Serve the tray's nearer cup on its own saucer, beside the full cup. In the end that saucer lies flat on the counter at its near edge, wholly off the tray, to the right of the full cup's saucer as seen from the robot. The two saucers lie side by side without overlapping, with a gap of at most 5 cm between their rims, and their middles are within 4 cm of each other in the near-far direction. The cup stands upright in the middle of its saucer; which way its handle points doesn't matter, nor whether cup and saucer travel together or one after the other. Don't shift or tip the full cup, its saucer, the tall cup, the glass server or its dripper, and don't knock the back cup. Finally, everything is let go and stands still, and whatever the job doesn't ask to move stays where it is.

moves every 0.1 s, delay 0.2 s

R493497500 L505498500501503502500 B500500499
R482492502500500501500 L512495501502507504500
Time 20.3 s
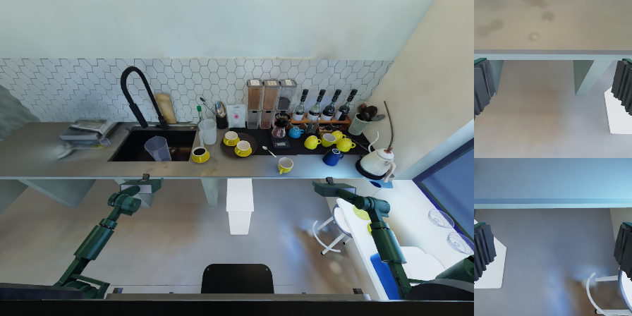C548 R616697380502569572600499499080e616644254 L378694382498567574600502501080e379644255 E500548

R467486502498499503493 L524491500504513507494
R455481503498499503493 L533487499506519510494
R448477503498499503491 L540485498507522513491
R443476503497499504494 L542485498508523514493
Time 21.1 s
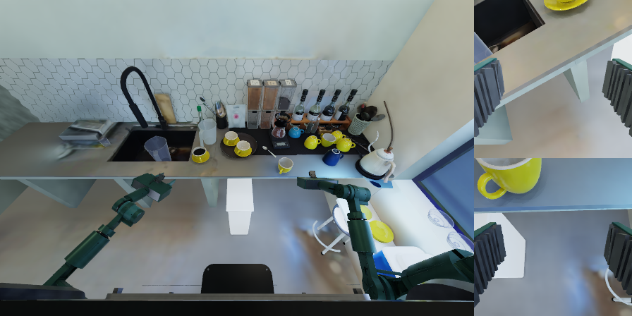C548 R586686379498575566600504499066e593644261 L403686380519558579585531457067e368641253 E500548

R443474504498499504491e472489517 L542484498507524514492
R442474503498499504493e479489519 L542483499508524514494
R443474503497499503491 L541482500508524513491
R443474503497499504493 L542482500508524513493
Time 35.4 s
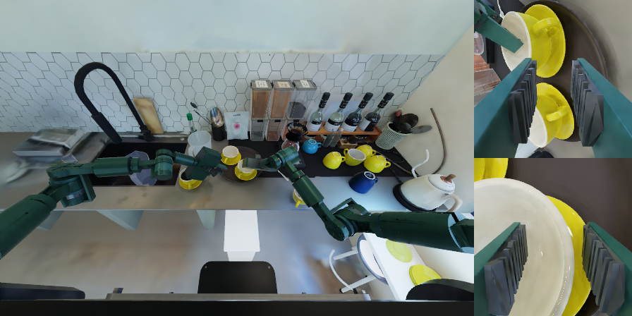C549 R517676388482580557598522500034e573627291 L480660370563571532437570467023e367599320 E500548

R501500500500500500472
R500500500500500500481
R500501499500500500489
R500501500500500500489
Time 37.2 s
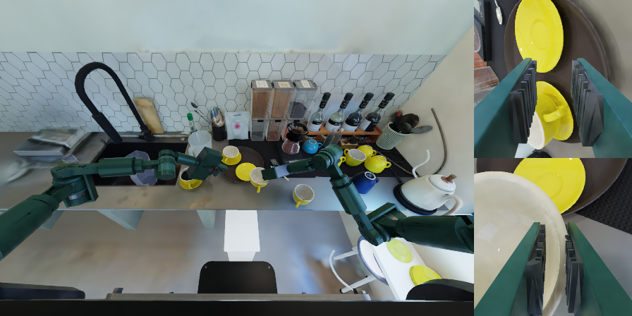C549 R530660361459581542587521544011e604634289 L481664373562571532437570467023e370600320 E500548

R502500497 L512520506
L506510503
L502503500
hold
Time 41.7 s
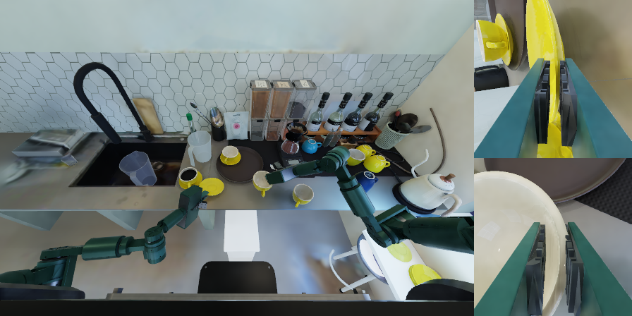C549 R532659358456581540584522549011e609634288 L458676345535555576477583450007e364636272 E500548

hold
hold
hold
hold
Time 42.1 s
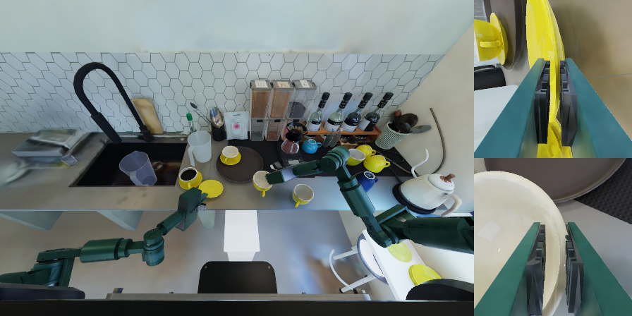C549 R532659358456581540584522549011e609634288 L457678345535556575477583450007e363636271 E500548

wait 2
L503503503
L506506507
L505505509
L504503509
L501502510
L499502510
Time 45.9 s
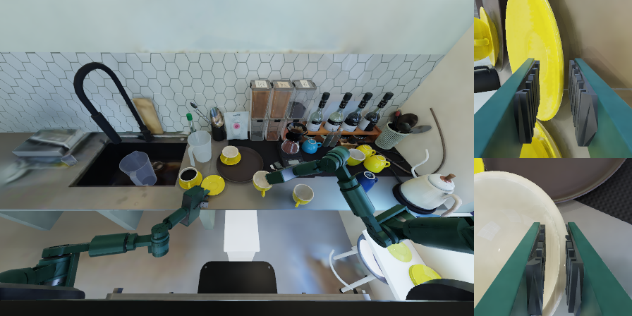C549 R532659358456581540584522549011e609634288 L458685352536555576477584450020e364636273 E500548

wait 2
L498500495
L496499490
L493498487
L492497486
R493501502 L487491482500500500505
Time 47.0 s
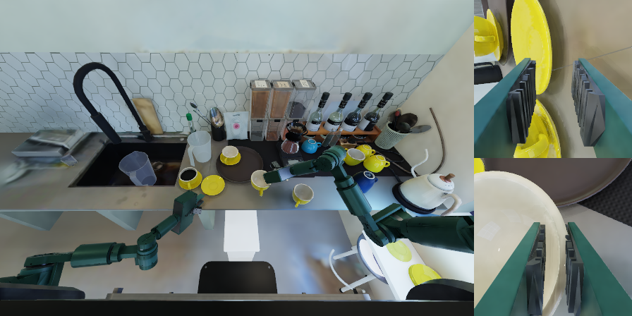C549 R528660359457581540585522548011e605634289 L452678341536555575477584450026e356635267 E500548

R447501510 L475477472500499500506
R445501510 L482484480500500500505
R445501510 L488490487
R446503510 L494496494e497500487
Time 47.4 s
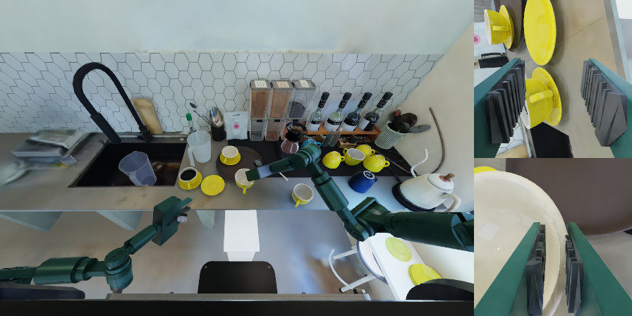C549 R509661363457581540585522548011e589630292 L442668329536554576478584451038e346632259 E500548

R447504509 L499500498e502503489
R454509508
R459513507
R464518506
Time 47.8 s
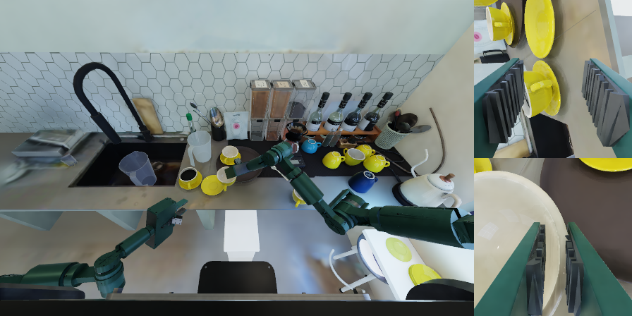C549 R487664368456581540585522548011e572623295 L439666327536554576477584451039e344630255 E500548

R466520506e478478510
R475515504e486481511
R483508504 Le503503494
R492503502 Le503503494
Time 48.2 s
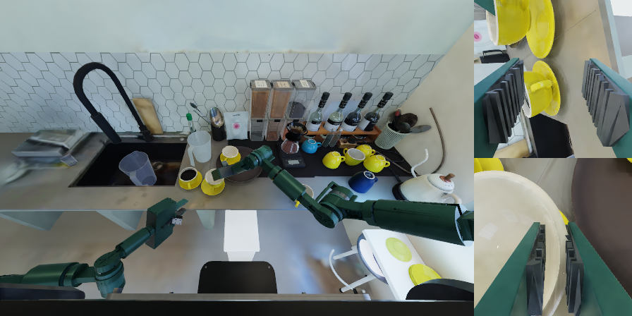C549 R473672370456581540585522549011e562616297 L439666327536554576477584451039e344631255 E500548

R497500500
hold
hold
hold
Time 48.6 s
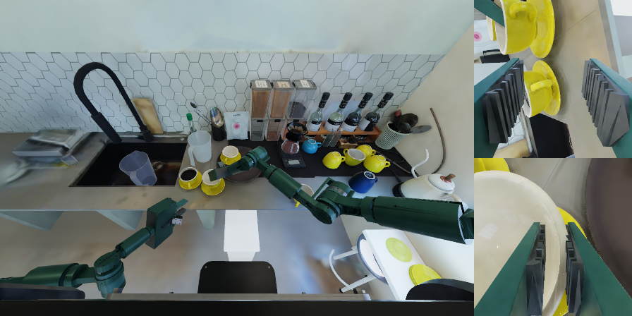C549 R470674371456581540585522549011e559613298 L439666327536554576477584451039e344631254 E500548

R500506500
R501512500
R500512499
R500510499
R500508500e503497506
R500508500e504496508
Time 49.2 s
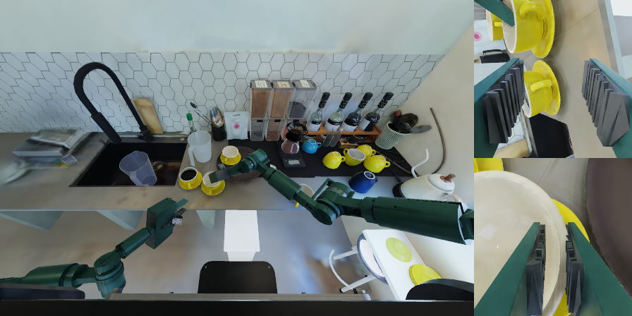C549 R470678370456581540585522549011e559613298 L439666327536554576477584451039e344631253 E500548

R500504501
R501502500
hold
hold
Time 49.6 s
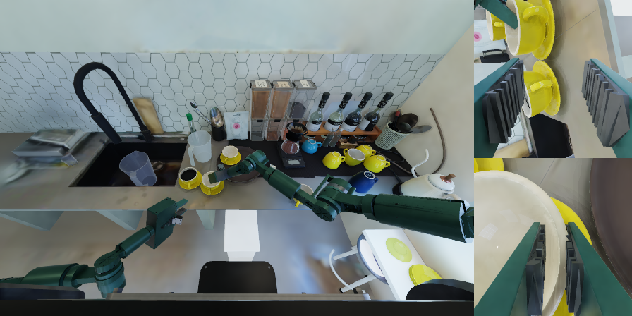C549 R469678371455580540584523549011e560612300 L439666327536554576477584451039e344631253 E500548

R500501500500500499519
R500501500500500499519
R500501500500500500514
hold
hold
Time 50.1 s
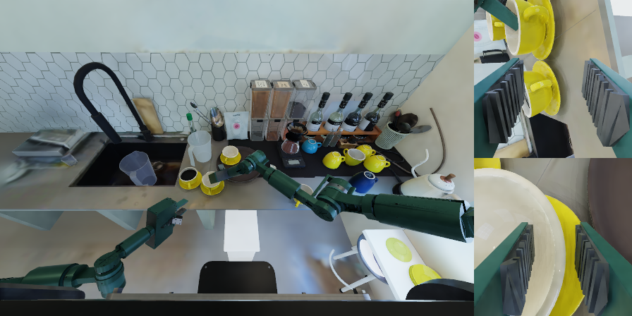C549 R470679371456580540585522549030e560612300 L439666327536554576477584451039e344631253 E500548

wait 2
R504494497
R507488494
R513478489
R518471484
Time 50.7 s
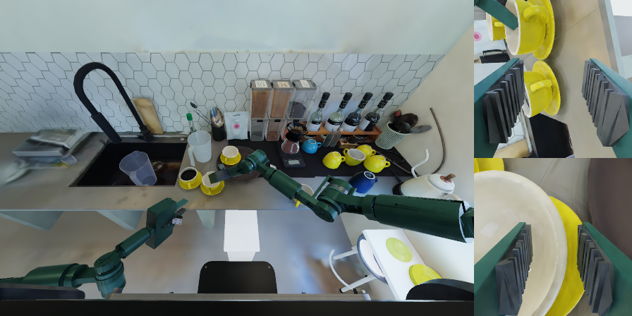C549 R470677370456580540584522549030e562613299 L439666327536554576477584451039e344631253 E500548

R526470480
R532471477e534515503
R535473476e534513504
R536474476
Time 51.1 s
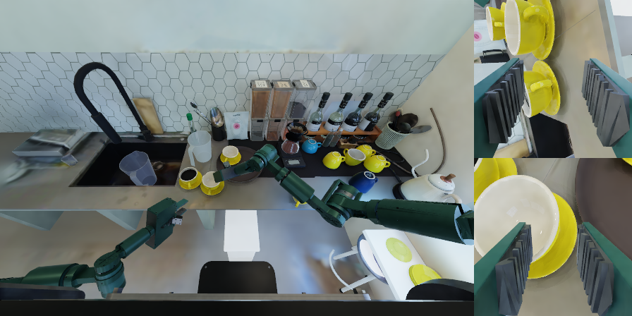C549 R479664363456580540585522548030e571620298 L439666327536554576477584451039e344631253 E500548

R526482482
R517489489
R508495495
R502499499
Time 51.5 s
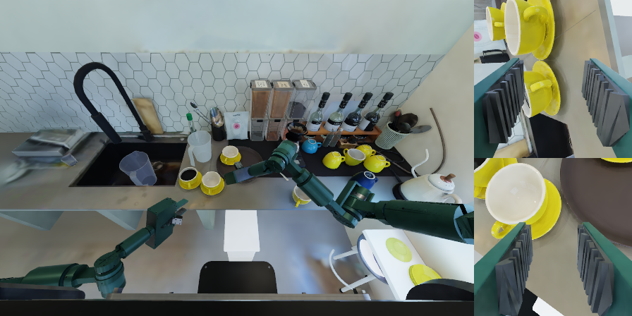C549 R491654355456580540585522549030e581624299 L439666327536554576477584451039e344631253 E500548

hold
hold
hold
hold
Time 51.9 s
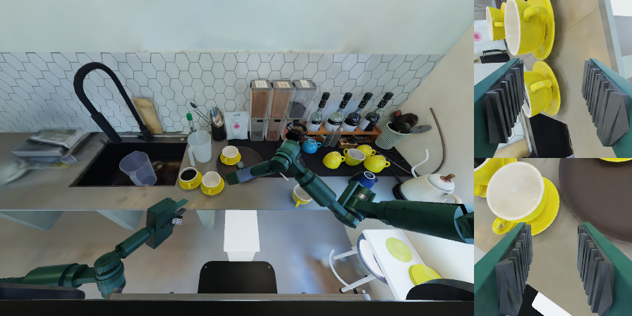C549 R492653354456580541584522549030e583624299 L439666327536554576477584451039e344631253 E500548

hold
hold
hold
hold
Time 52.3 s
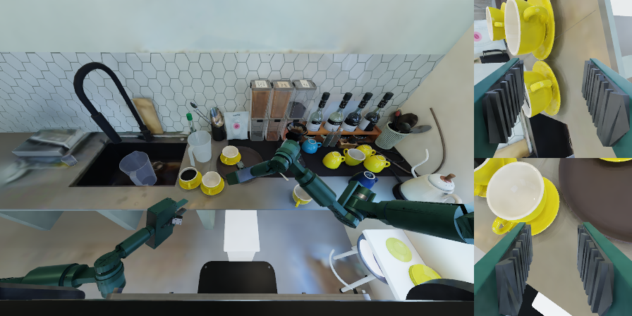C549 R492653354456580541585522549030e583624299 L439666327536554576477584451039e344631253 E500548

hold
hold
hold
hold
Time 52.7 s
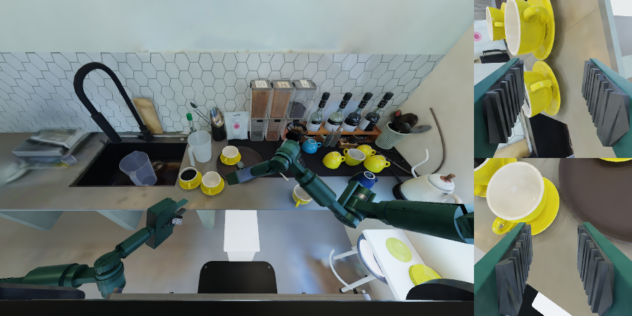C549 R492653354456580541585522549030e583624299 L439666327536554576477584451039e344631253 E500548

done
